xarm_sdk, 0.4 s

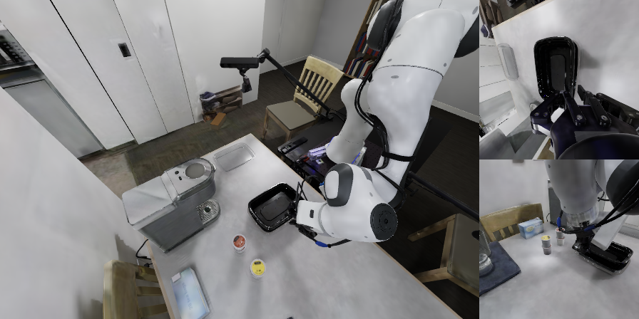R 510 80 104, -2 -48 -88, 9 87 -48, 29. Camera 822 175 746, -40 -52 -75, -79 61 0
arm.set_servo_cartesian([509.6, 80.4, 104.1, -151.5, 1.2, 175.1])
arm.set_gripper_position(282)

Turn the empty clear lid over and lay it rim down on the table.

arm.set_servo_cartesian([480.6, -38.1, 137.3, -152.4, -0.7, 174.9])
arm.set_gripper_position(279)
